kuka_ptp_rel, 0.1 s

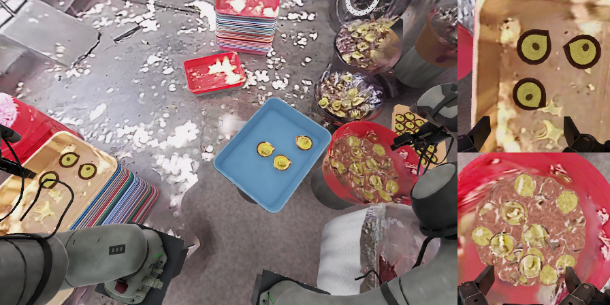R joints -24 42 -1 -84 2 123 -46, 642 -549 560, -3 3 -100, 34 -94 -4, 88. L joints 27 -7 48 -145 9 140 72, 116 700 624, 0 0 -100, -9 -100 0, 88. Camera 118 -19 1309, 37 12 -92, 31 -95 0

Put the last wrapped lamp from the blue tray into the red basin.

R: PTP_REL {A1 0.00, A2 -0.23, A3 0.00, A4 0.06, A5 -0.03, A6 -0.25, A7 0.02}
R: GRIP(88.1)
L: GRIP(88.1)
